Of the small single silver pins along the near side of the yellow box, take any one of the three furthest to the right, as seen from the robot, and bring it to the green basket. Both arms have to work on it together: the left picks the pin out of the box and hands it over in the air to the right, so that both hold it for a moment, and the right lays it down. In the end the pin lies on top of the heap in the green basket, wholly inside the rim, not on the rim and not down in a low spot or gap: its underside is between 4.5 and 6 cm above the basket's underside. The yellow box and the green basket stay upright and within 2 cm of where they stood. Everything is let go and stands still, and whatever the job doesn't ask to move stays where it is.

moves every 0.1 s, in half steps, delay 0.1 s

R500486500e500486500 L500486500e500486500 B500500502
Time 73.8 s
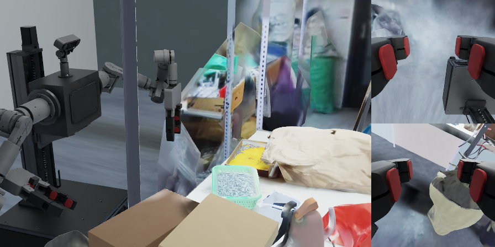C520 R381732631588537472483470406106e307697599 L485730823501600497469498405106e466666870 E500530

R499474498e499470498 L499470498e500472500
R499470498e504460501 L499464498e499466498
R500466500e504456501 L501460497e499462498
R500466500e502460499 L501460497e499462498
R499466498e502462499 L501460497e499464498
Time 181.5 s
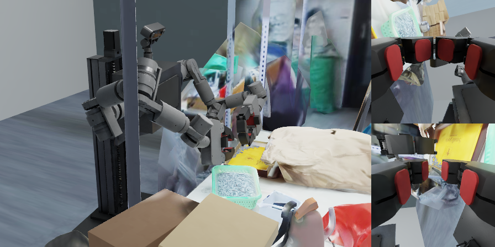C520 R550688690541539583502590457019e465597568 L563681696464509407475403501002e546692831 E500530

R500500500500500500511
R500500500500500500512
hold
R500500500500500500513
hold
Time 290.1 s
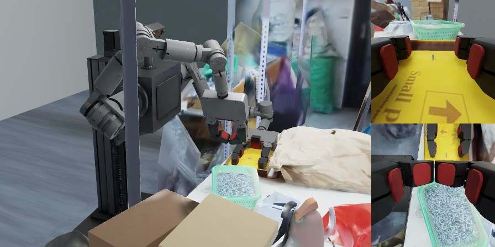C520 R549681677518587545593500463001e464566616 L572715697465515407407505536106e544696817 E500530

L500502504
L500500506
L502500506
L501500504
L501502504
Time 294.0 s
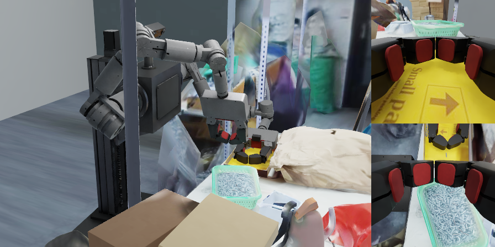C520 R549681677518587545593500464001e464566616 L573714699466515407407505535001e545695818 E500530

hold
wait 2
L500498500500500500540
L500498500500500500540
L500500500500502500540
L500500500500500500540
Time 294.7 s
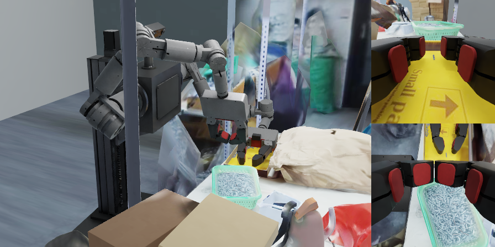C520 R549681677518587545593500464001e464566616 L573713699465514407407505536028e545695818 E500530

L500500500500500500540
L500500500500500500534
L500500500500500500537
L500500500500500500514
hold
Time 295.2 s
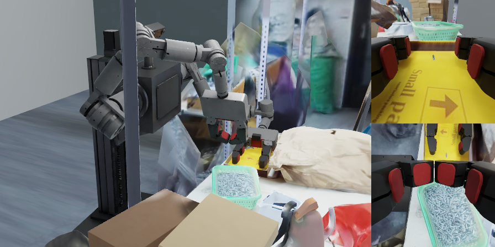C520 R549681677518587545593500464001e464566616 L573713699465514407407505536106e545695818 E500530

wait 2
L499502498
L499504496
L499504496
L499504498
L499504498
hold
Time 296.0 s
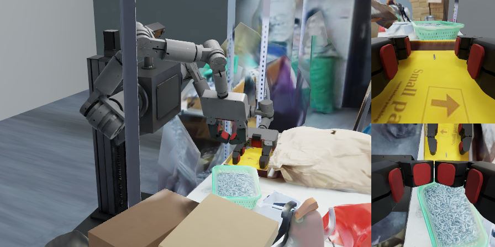C520 R549681677518587545593500464001e464566616 L574714699466515407407506535106e545695818 E500530

L499504498
L498504501
L500504500
hold
hold
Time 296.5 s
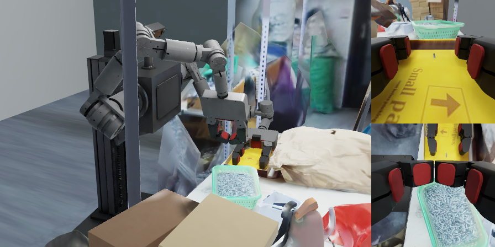C520 R549681677518587545593500464001e464566616 L573715699466514407407506536106e545695818 E500530

hold
hold
L498504501
L498504501
L498504501
L497504499
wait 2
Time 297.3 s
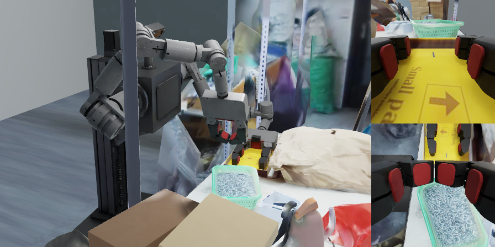C520 R549681677518587545593500464001e464566616 L573715699466515407407506535106e545696818 E500530

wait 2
L500502500502500499460
L500506500502500499460
L500508500500500500460
L500508500500500500460
L500506500500500500496
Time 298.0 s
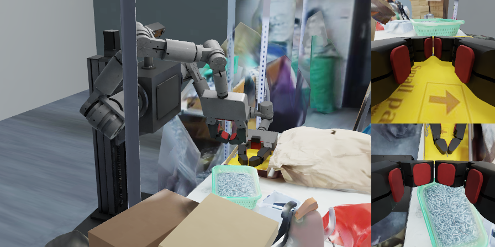C520 R549681677518587545593500464001e464566616 L573716699466515407407506536026e545696818 E500530

L500504500500500500477
hold
hold
hold
hold
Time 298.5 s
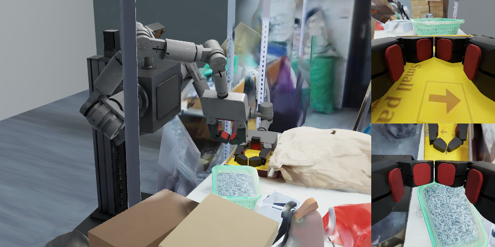C520 R549681677518587545593500464001e464566616 L573717699466515407407506536002e545696818 E500530

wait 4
L500498500
L500494500
L500490500
L500486500
L500482500
L500480500
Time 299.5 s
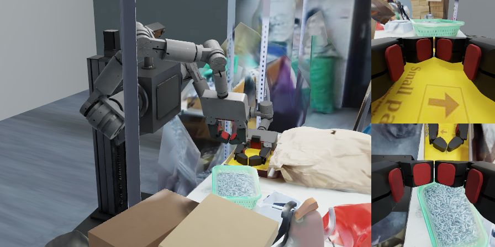C520 R549681677518587545593500464001e464566616 L573715698466515407407505536002e545696818 E500530

L500488500
L500496500
hold
hold
R501504504502500499540 L489494504
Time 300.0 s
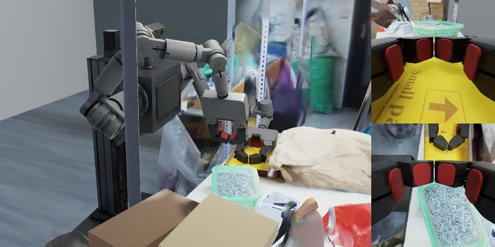C520 R549681677518587545593500464001e464566616 L573713698466515407407505535002e544696819 E500530

R505506507504500499540 L478492509
R505506507504500499540 L475492512
R507504506502500499540 L480492510
R505506509502500499540e509508484 L484486508506500498499
R505508509504500499531e509510479 L484480508511500496499
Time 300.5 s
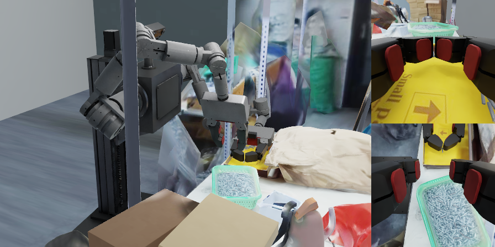C520 R550682679519586547593500463092e465567614 L567710701466516408407505536002e540698821 E500530

R507508508504500499517 L484478508513500495499
R506506504502500499505 L491488504507500497499
R505506507 L494488502511500496499
R508508510504500499500 L495482504515500494499
R506508510e510510481 L495482504513502495499
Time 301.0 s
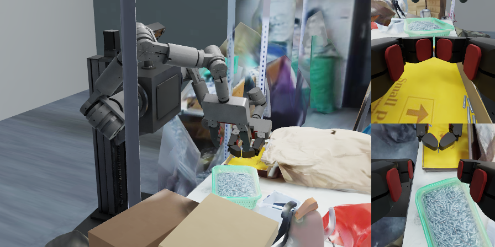C520 R552684681520585549593500463106e466568612 L565705702466528410407505536002e541697824 E500530

R505508509504500499500e509510479 L496486501513502495499
R507506508 L496484501515500494499
R507506508504500499500 L497484503515500494499
R505504507 L499490503509500496499
R504504505 L500490500509500496499
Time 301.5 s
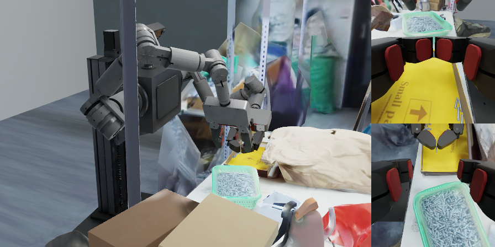C520 R554686683521583552593500463106e468570609 L564701702467539414407505537002e547693824 E500530

R505506507502500499500 L500490500511500496499
R505506507 L499488503510500494499
R505506507502500499500 L501488502509500495499
R502504506e505508485 L500494500506502498499
R504504505e505508485 L500494500506500498499
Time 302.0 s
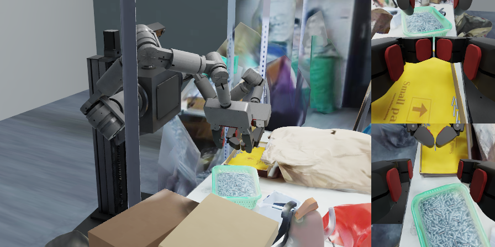C520 R554687685521582553593500464106e469571608 L564699702468547417408504538002e553688823 E500530

R505504502502500499500 L500492500507500497499
R504504505 L500492500509500496499
R504502505504500499500 L500494500507500497499
R501504504 L501494502506500498499
R503504503 L501494502506500498499
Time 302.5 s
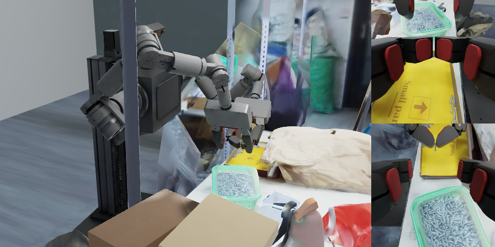C520 R555688686522581555593500463106e471573606 L563697703469553421408503538002e557684822 E500530

R503502503 L500496500
R501502504 L500498500506500498499
R501502504 L500496500506500498499
R503504503502500499500 L500494500506502498499
R503502503 L500496500506502498499
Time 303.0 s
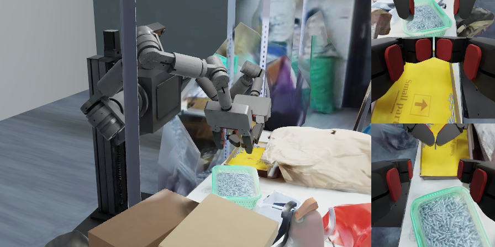C520 R556689687522581555593500463106e471573606 L563696703470557423408503539002e560681821 E500530

R501502504
R501502504 L500496500504500499499
R503502503502500499500 L500496500506500498499
R503504503 L500496500505500496499
R503504503 L501496502506500498499
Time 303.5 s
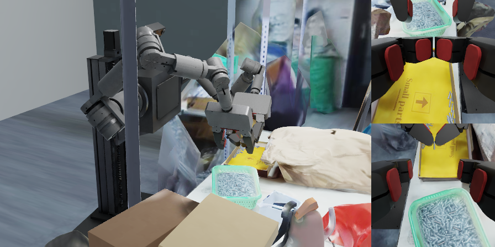C520 R557690687522580556593500463106e472574605 L564696703471561426408503539002e562678819 E500530

hold
hold
hold
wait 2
R504508509
R507514519
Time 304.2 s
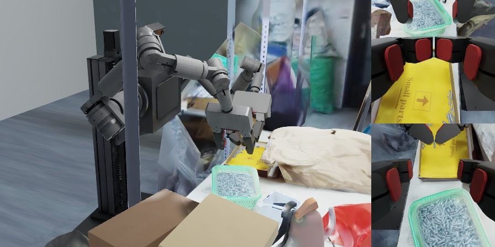C520 R557691688522580556593500463106e473575606 L564695703471562427408503539002e564676819 E500530

R507516523
R509516522
R505510513
R504510511
R508514516e513512499
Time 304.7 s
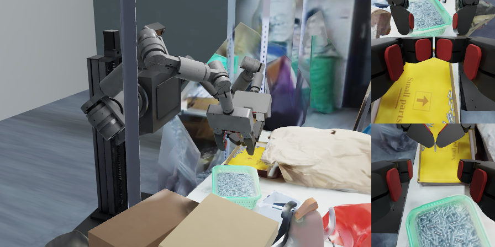C520 R559694693522580556593500464106e476577609 L564695703471562427408503539002e564676819 E500530

R507516519e515514499
R506512515
R505510513
R505510513
R504508511
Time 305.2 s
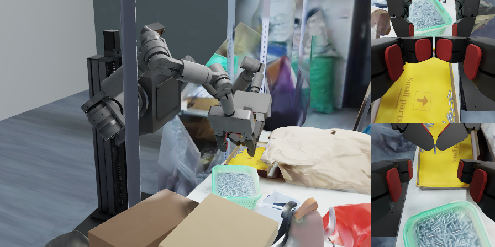C520 R560697697522580556593500464106e479579610 L564695703471562427408503539002e564676819 E500530

R504508509
R504508509
R504508509
R503506507e507510491
R503506507e506510489
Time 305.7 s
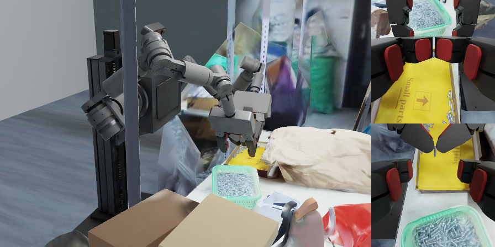C520 R561699700522580556593500464106e480580611 L564695703471562427408503539002e564676819 E500530

R507504506
R502504506
R501504504
R501504504
R502504506
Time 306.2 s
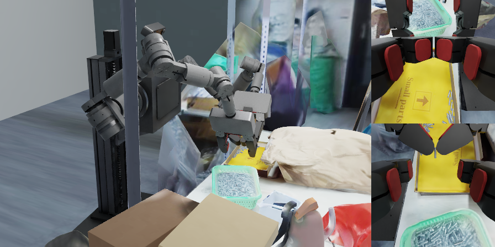C520 R562700701522580556593500464106e482582610 L564695703471562427408503539002e564676819 E500530

R501504504
R501502504e504508488
R501502504e504510488
R503502503
R501504504
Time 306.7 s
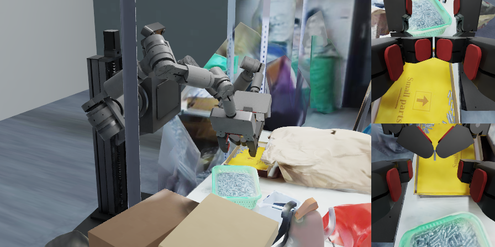C520 R562700702522580556593500464106e483583610 L564695703471562427408503539002e564676819 E500530

R501504502
R501504502
R501502504
R501502504
R501502504e505508490
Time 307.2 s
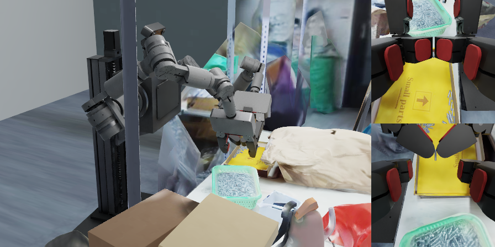C520 R562701703522580556593500464106e483584610 L564695703471562427408503539002e564676819 E500530

Re504508488
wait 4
R501500502
R501500504
R501500504
hold
hold
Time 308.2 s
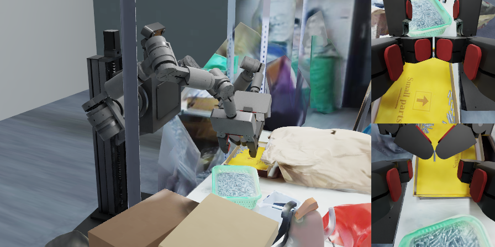C520 R563701703522580556593500463106e484585609 L564695703471562427408503539002e564676819 E500530

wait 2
R500500500502500499460
R502498499502500499460
R502498499500500500460
R500500500500500500460
R500500500500500500496
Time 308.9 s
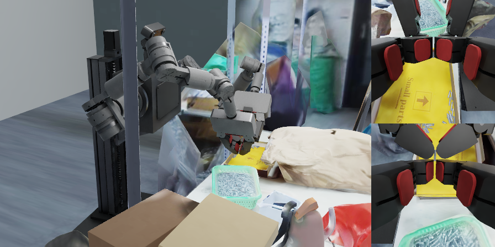C520 R563702703522580556593500464027e484585609 L563695703471562427408503539002e564676819 E500530

R500500500500500500478
hold
hold
hold
hold
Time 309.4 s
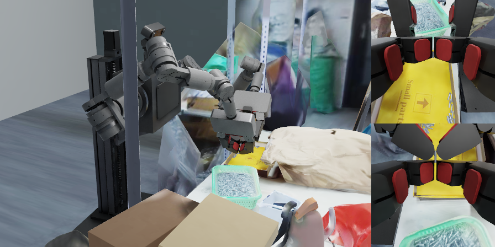C520 R563702704522579557593500464002e484586609 L563694702471561426408504539002e564676818 E500530

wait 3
R500500500500500500540
R500500500500500500540
R500500500500500500540
R500500500500500500540
R500500500500500500540
R500500500500500500530
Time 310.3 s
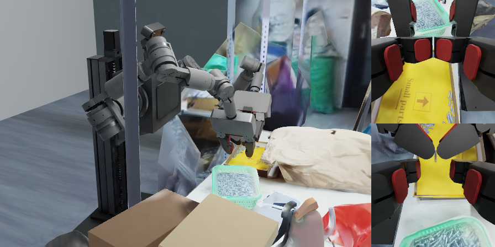C520 R563702704522579557593500464093e484586609 L564695703471562427408503539002e564676818 E500530

R500500500500500500516
R500500500500500500505
hold
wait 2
R499496498
R499492496
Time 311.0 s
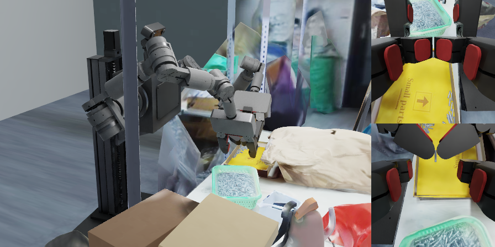C520 R563702704522579557593500464106e484586609 L564695703471562427408503539002e564676818 E500530

R499494496
hold
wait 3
R499498498
R498494494
R499494496
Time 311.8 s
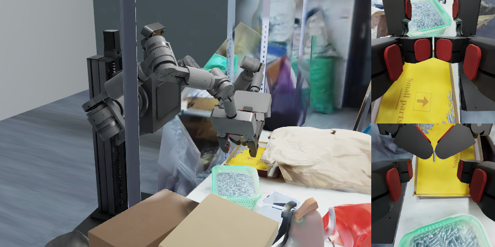C520 R563700703522579557593500463106e483585608 L564695703471562427408503539002e564676818 E500530

hold
hold
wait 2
R498502501
R496500501
hold
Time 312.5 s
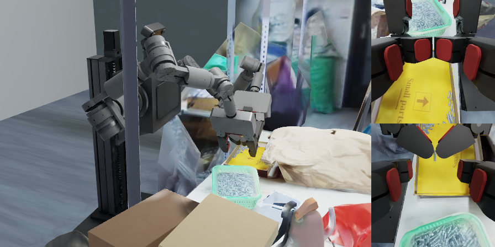C520 R562700702522580557593500464106e483585608 L564695703471562427408503539002e564676818 E500530

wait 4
R503500501
R503498503
hold
hold
hold
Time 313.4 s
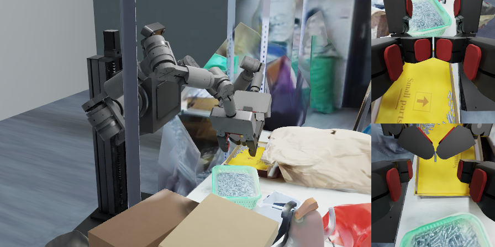C520 R562700703522579557593500463106e483584608 L564695703471562427408503539002e564676818 E500530

hold
R500500500500500500460
R500500500500500500460
R500500500500500500460
R500500500500500500460
R500500500500500500496
R500500500500500500478
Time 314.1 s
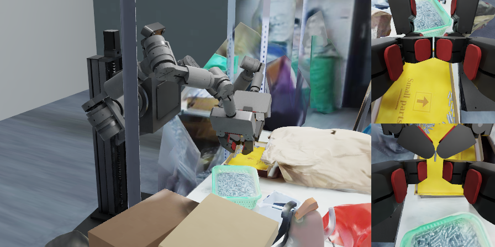C520 R562700702522580556593500464015e483584608 L563694703471562427408503539002e564676818 E500530

hold
hold
hold
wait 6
R500500500500500500540
R500500500500500500540
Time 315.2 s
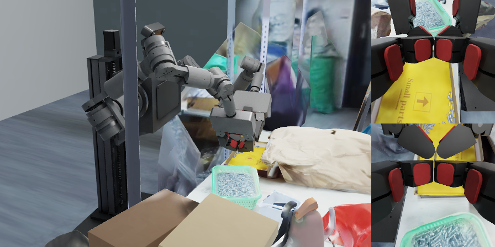C520 R562700703522580556593500464003e483584608 L564694703471562427408503539002e564676818 E500530

R500500500500500500540
R500500500500500500540
R500500500500500500540
R500500500500500500535
R500500500500500500538
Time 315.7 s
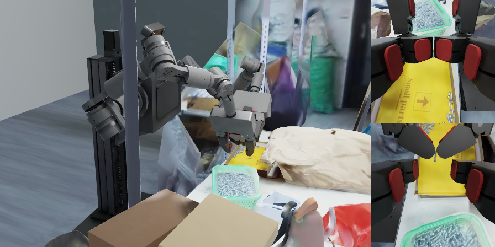C520 R562700703522580556593500464097e483584608 L564694703471562427408503539002e564676818 E500530

R500500500500500500513
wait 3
R500502500
R503504501
R503502501
hold
